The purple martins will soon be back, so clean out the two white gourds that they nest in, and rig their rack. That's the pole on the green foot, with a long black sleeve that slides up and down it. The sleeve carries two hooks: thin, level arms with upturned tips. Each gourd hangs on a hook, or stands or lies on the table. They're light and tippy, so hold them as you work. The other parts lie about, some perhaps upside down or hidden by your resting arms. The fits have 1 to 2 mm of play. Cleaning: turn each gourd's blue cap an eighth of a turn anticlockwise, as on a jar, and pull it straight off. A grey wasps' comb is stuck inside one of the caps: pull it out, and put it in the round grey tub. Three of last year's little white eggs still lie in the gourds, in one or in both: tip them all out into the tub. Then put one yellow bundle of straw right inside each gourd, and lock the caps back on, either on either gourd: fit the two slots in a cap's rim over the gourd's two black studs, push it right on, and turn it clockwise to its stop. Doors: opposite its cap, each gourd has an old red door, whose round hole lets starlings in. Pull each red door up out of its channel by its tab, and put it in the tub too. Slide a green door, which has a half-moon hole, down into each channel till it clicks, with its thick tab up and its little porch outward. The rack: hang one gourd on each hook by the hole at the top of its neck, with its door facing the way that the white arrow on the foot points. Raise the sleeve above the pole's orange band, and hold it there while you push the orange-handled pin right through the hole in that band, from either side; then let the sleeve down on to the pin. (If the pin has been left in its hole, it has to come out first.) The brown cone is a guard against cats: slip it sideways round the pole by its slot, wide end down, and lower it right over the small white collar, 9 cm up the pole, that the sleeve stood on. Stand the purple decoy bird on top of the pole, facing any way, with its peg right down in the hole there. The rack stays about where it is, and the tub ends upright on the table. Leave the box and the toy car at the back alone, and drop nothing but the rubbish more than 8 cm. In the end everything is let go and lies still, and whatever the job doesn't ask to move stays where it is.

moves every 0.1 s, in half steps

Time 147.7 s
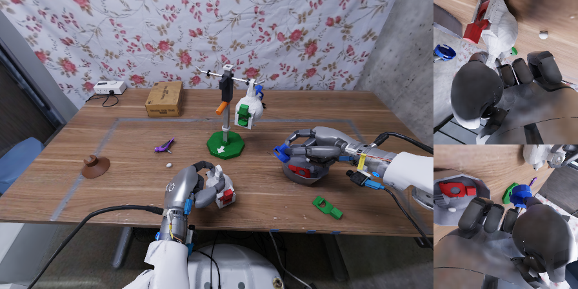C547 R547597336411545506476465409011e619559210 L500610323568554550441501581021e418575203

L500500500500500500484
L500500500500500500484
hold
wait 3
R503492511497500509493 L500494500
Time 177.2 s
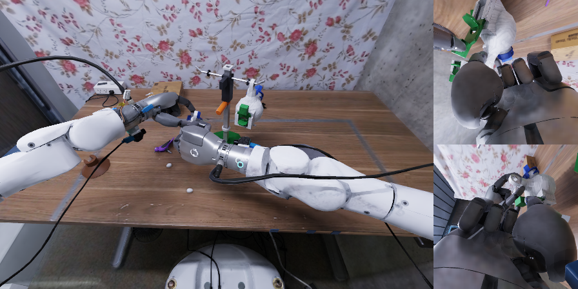C547 R481595347481532593592539506018e605563259 L481594363564576509496492600020e395553245

R497510509489498500490
R499510507492498500490
R499514507493498499490
R497516506493498499490
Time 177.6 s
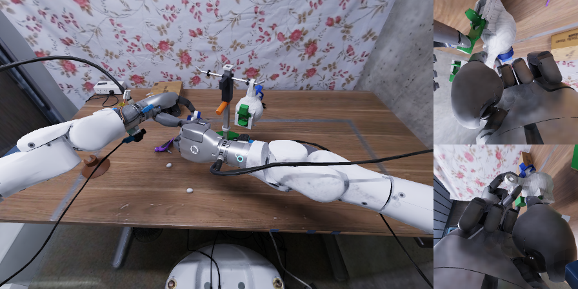C547 R481597348479538590592539505018e604562260 L481594363564576509496492600020e395553245

R499514504
R497514503496500501490
R497516503
R499516501
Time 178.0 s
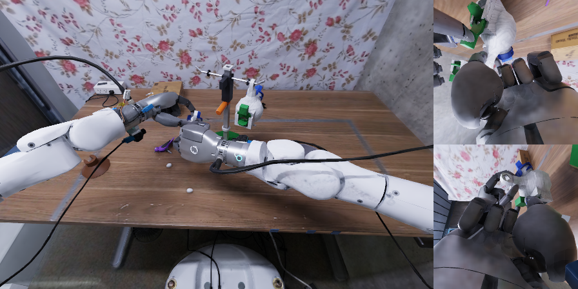C547 R480599348478540589592540505018e603562261 L481594363564576509496491600020e395553245

R499516501
R499518501499500499490
R500500500500500500490
R500500500
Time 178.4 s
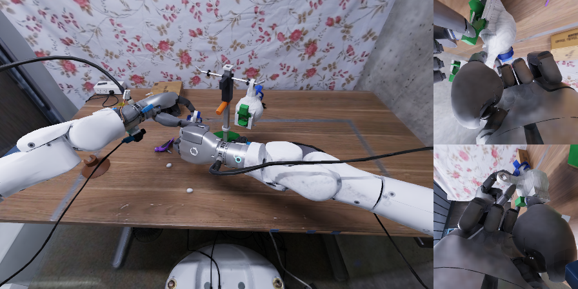C547 R480601349478540589592540505018e602563261 L481594363564576509496491600020e395553245

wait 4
R497502500
R497506500497500500490
R499510501
R499512501
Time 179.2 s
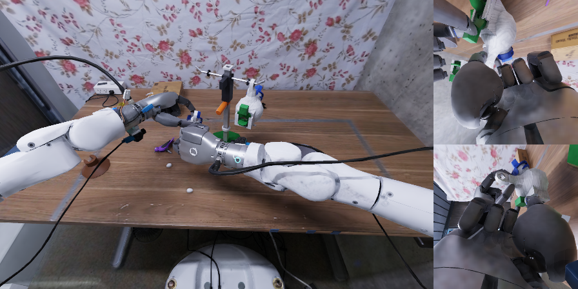C547 R479602349478540589592540504018e602563261 L481594363564576509496491600020e395553245

R500508500
R501506499
R503504500
R503504500
R501504499
R501506499
R501504499
R501504499
R501504499
R501504499499500499522
R500502500499500499522
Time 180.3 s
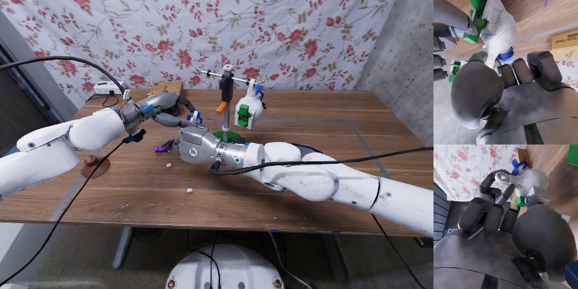C547 R479602349478541589592540504025e601563261 L481594363564576509496492600020e395553245

R500502500499500499516
L494502503
L494502503
L494500503
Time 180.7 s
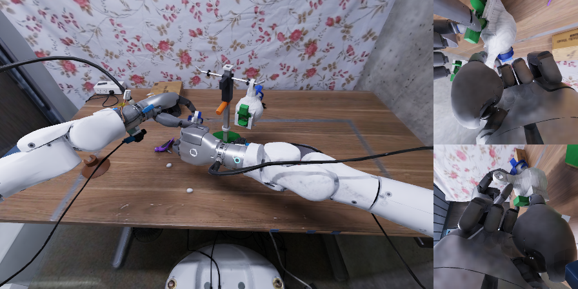C547 R480603349478541588592539504034e601563261 L481594362564576509497492600020e395554245

L494500503
R500498497 L496500501
R501496496
R503492486
R505490474
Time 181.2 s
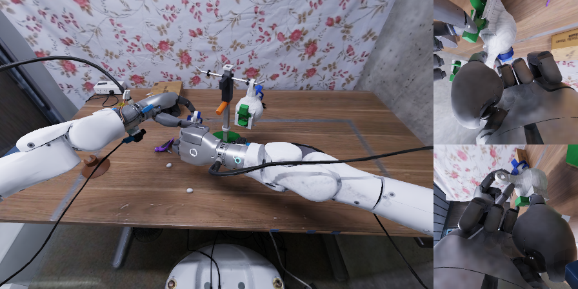C547 R480601347478541589592539504034e602563260 L481594363564576509496492600020e395553245

R508488460496502504500
R511488452490506507500
R509506456469522520500 L478466526500508503490
R505524463449534534500 L454432550499516507490
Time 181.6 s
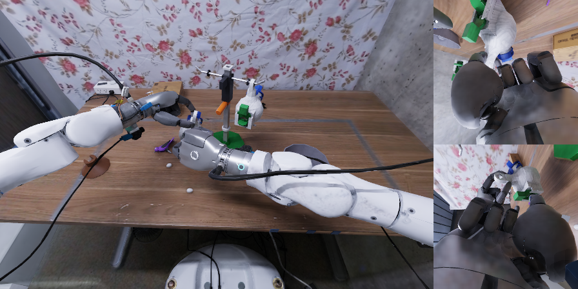C547 R482601340483552584587548488034e605564255 L479592363564577504502494600020e395552248

R501536465441538540500 L433400580500518508490
R498538465440538542500 L430388591503520508490
R498536465440540542500 L463390601504526513490
R500536466441540540500 L494394606504530518490
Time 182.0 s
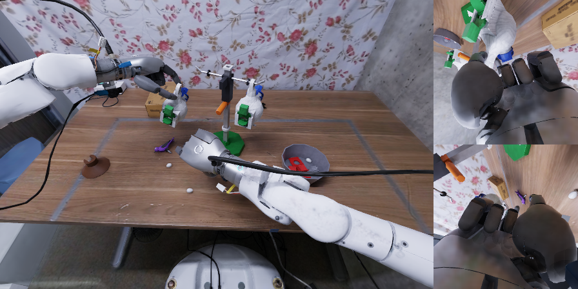C547 R483607335485579560562555444034e600572245 L468577378555583492519497598020e400543266

R498534465442540542500 L532400596506530517490
R500534466441540543500 L552408584507528515490
R500534466440540542500 L554444545504516510490
R501534467441540540500 L551470514
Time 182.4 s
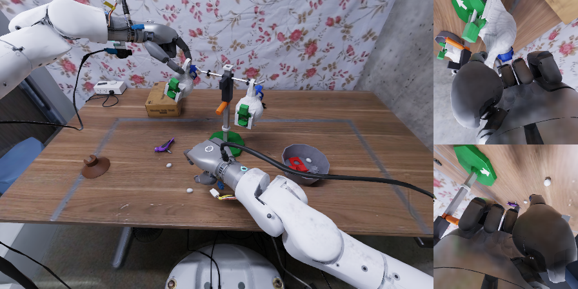C547 R483614329472591530527537411034e592579235 L476564390546588487534496594020e415531288

R500532469440542542500 L527494495
R501534470440542542500 L507506493
R494538477455530532500 L499504499
R487542485472520520500
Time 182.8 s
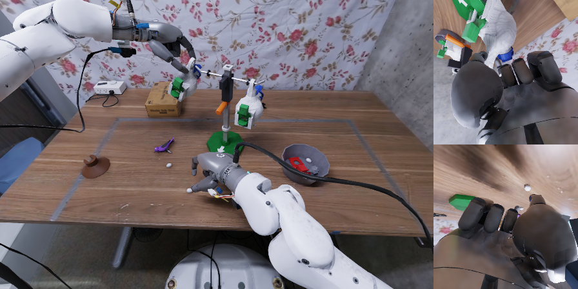C547 R483621325454589506498506400034e584583226 L478565389546588487534496594020e415532287

R487540493486510509500e467510476
R489530497494504503500
R494516500
R500508500
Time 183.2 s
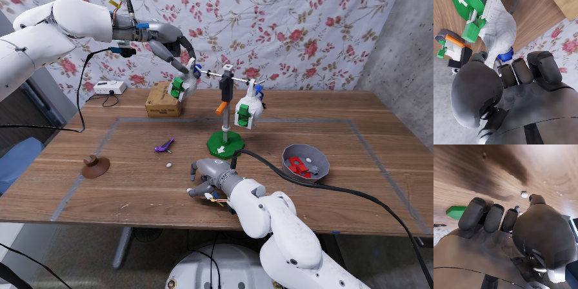C547 R481626324452588504495502400034e580585224 L478565389546588487534496594020e415532287

hold
hold
L504504499500502497490
L508508497499504496490
L507508499
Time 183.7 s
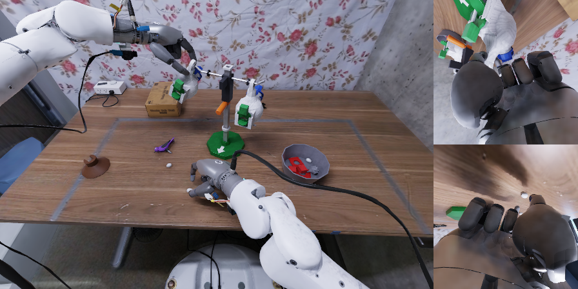C547 R481626324452588504495502400034e579585224 L478566389547587485535497594020e416532288

L510504498
L511504497
L510504496
L507508496
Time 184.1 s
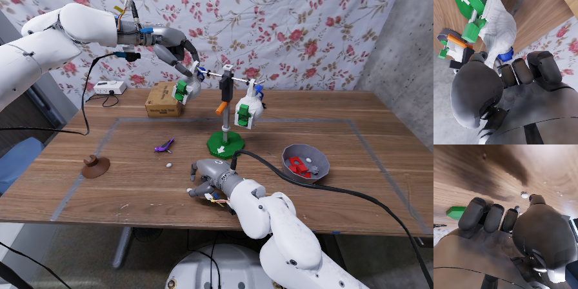C547 R481626324452588504495502400034e579585224 L481567388547587485536497593020e416533287

L508508494
L507506496
L507508496
L507508496
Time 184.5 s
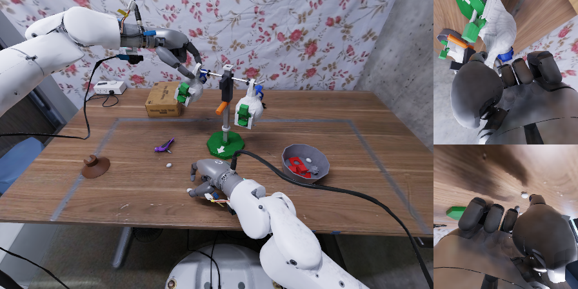C547 R481626324452588504495502400034e579585224 L483568387547587485536497593020e415534286

L506506497
L506508497497500494490
L507506496494500489490
L506506497496500490490
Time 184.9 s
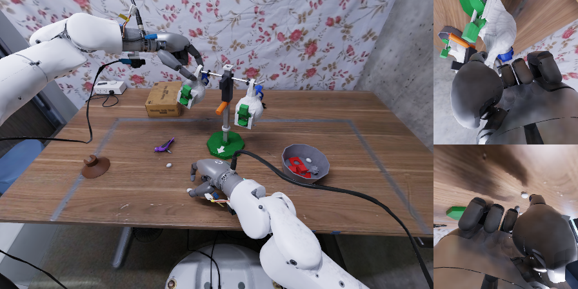C547 R481626324452588504495502400034e579585224 L484569386551584483536497593020e416535286

L507508496496500490490
L508508497494500489490
L513510496491500483490
L514508494490500479490
